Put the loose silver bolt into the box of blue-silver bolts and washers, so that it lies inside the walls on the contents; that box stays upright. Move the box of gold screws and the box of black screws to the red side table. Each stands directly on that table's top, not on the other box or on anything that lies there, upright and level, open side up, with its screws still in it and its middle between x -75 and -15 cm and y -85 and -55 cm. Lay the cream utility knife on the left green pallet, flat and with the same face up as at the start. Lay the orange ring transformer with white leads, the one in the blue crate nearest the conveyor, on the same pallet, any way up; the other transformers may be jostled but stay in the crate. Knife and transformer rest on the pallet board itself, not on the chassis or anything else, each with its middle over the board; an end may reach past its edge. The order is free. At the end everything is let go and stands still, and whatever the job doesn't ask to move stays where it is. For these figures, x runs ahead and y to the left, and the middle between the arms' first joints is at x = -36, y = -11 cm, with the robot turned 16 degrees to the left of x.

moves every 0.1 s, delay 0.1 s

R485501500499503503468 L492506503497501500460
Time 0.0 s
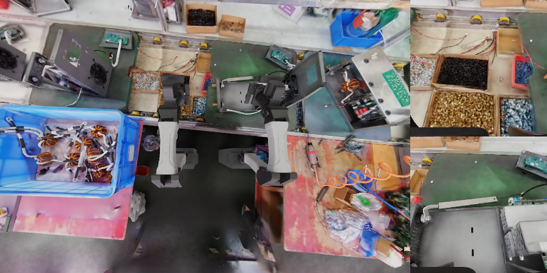C582 R578667324502566575600501496074 L478667324503568574600500496073

R470502501498507506468 L483512506495501501460
R446505502497513511482 L469523510490503501470
R431510502495519516500 L461534513486505502491
R427517501492524518500 L458540513483507502509
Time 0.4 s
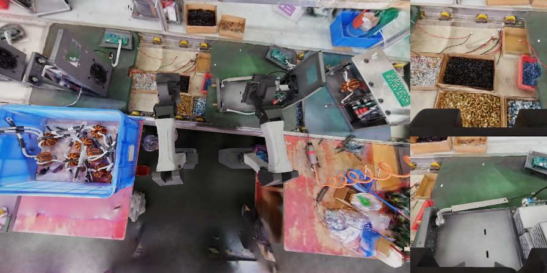C582 R566666325500565576600507494042 L470669327501570572600500498026

R431521500491528519500 L460542511482508502500
R435522500491531519500 L462541509482510501500
R436522500491532519500 L461539509482510501500
R435522500492531519500 L461540508482509501500
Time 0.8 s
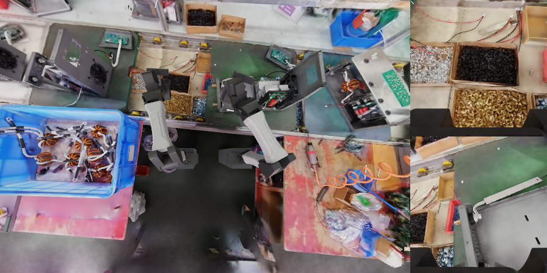C582 R539670327501570571594524476042 L455680334501580560600502495031

R435524500492531519500 L461541506482509500500
R437528501492529517500 L467543503483508500500
R438531502493527516500 L472544500484508499500
R442538505494523512500 L485543496488506499500
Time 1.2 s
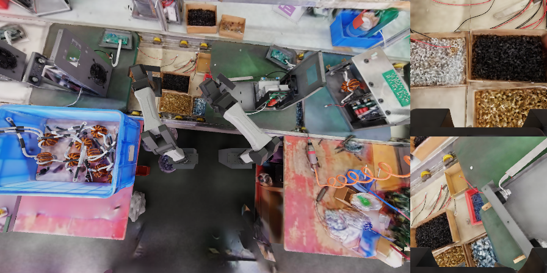C582 R514675328503574567579539453042 L441691339502587549599503490031

R445544507494520510500 L494541494491505499500
R449551512496514506500 L500535494494504499500
R451555515497510503500 L501533495496503499500
R463554514498507500500 L501528496496502498500
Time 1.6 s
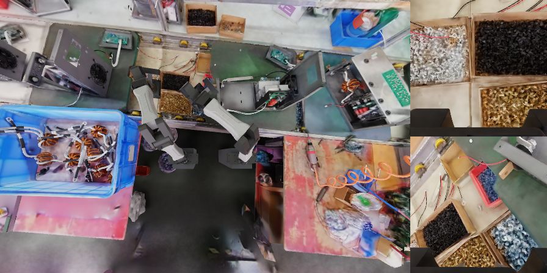C582 R494687332505577563567544440042 L438699339503590543599503487031

R470549512500505500500 L501522497496502498500
R485537507501504500500 L501518497496501498500
R494527505501503501500 L502516496496501498500
R498518503 L502515496497501498500
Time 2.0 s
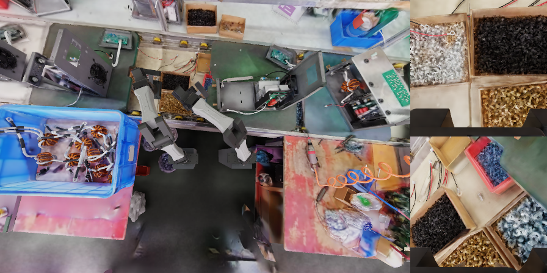C582 R486701335507578562565543438042 L438702339504590543599503486031

R502517501 L502515496496501498500
R503515499 L502514495497501498500
R504515498499501497500 L502511495497501499500
R505515497499501497500 L501506496
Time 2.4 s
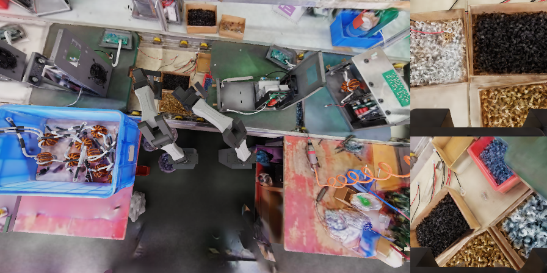C582 R484701336506577563564546438042 L438705338505591541599501485031

R506515497498501497500
R505513497498501497500
R502508499
R501506499
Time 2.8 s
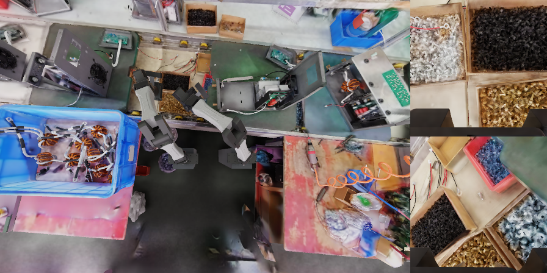C582 R485703335507577563564545438042 L439706338505592540599501484031

R501506499
R501505499
R501502499
hold
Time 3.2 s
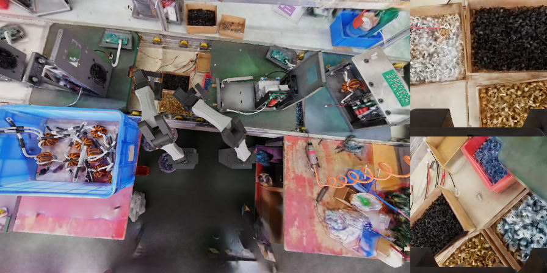C582 R486705335508578563564544437042 L439706338505592540599501484031

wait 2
L498502501
L497504502
L496505502
L496508502
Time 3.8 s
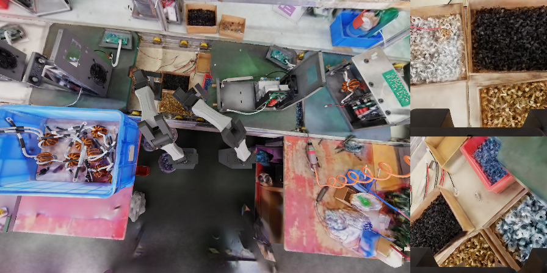C582 R486705335508578562564544437042 L438706338505591540599501485031

L497511502
L498511502
L500512501
L500512501
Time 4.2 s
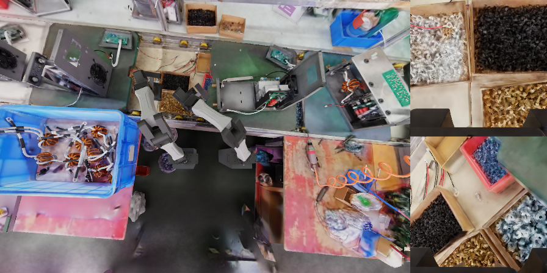C582 R486705335508578562564544437042 L437708338505591540599501485031

L500511501
L500511501
L500512501
L500511500
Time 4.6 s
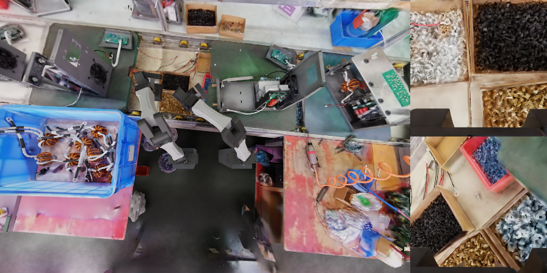C582 R486705335508578562564544437042 L437710338505591540599501485031

L500512500
L500512501
L500511501
L500512501
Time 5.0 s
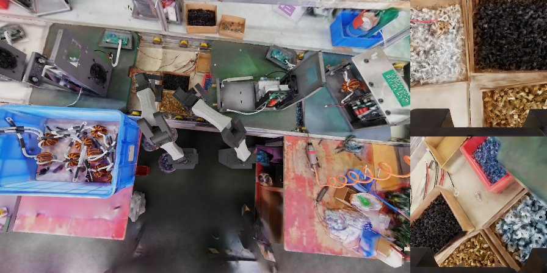C582 R486705335508578562564544437042 L437713338505592540599501485031

L501512501
L501511501
L500500500
hold
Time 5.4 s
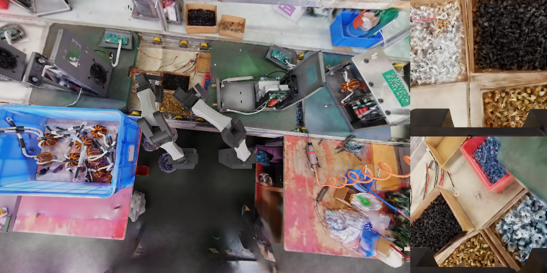C582 R486705335508578562564544437042 L437714338505591540599501485031

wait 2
L500501501500500500495
L501501501500500500495
L501501501500500500491
L500501501500500500491
L482498504501498505495
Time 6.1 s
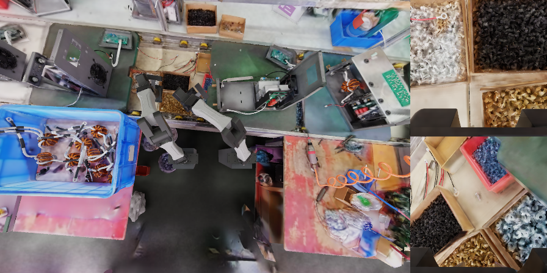C582 R486705335508578562564544437042 L437714338505591540599501485017

L464496506502496510495
L447492508504494515493
L433488509505493520494
L428488509505493522496
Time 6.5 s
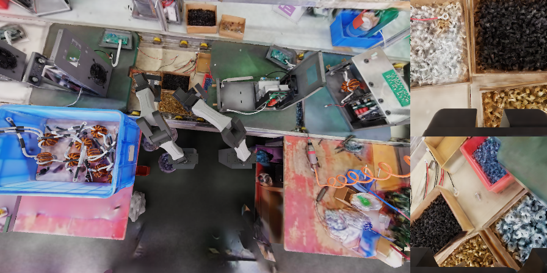C582 R486705335509578562564544437042 L436714339507591540599499485007

L429488509505494522495
L431488507504494521496
L436488507504495520500
L444489507503496519500
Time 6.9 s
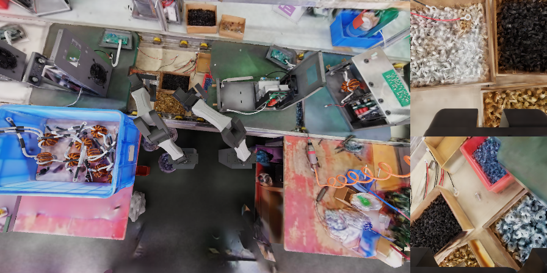C582 R486705335509578562564544437042 L428714340503591542599503487003

L450489506503496518506
L454489505503496517500
L456489504503496517500
L483495501500500506500
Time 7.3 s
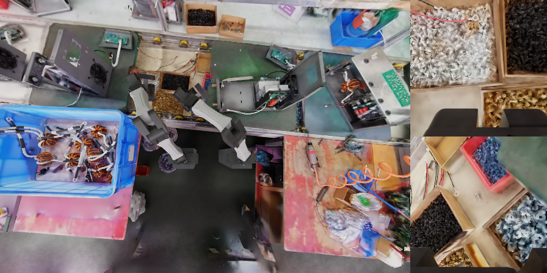C582 R486705335509578562564544437042 L426714340502591542599504487003

L510500498497503495500
L511500497497503496537
L511499497498503497537
L509496496498502497527
L509493495498501497505
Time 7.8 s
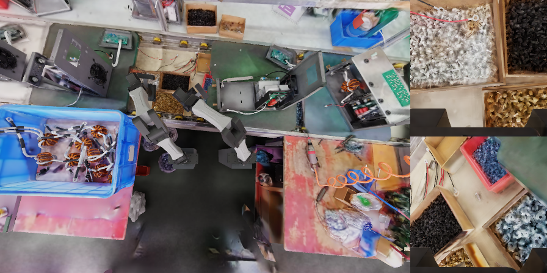C582 R486705335509578562564544437042 L425714340502591542599504486038

L510489495498501496500
L509484496498501497500
L507485497
L505486499
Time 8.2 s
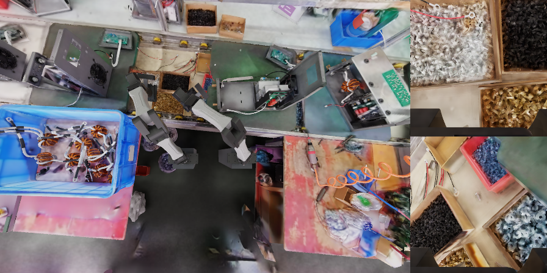C582 R486705335509578562564544437042 L426713339504592540599502486040

L505489500
L505490500
L504489501
L504489502
